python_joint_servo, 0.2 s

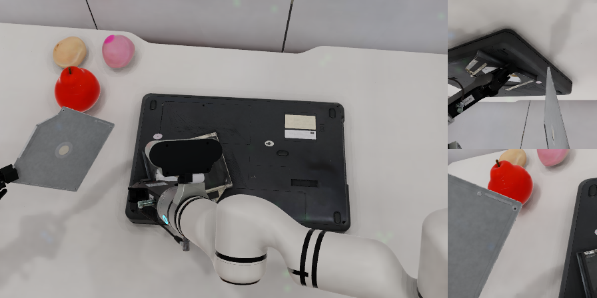R joints 64 127 -149 -59 17 36 90, 363 167 49, 44 49 -76, 31 -87 -38, 0. L joints -39 -69 66 -61 81 104 -208, 317 327 192, 65 -66 -37, 61 75 -26, 2. Camera 109 16 782, 41 3 -91, 7 -100 0
right.servo_j([1.110, 2.213, -2.596, -1.024, 0.291, 0.633, 1.568])
right.gripper.move(0.000)
left.servo_j([-0.688, -1.210, 1.150, -1.068, 1.413, 1.817, -3.634])
left.gripper.move(0.002)

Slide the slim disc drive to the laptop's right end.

right.servo_j([1.108, 2.160, -2.615, -1.063, 0.289, 0.641, 1.612])
left.servo_j([-0.688, -1.202, 1.141, -1.064, 1.425, 1.809, -3.928])
left.gripper.move(0.000)
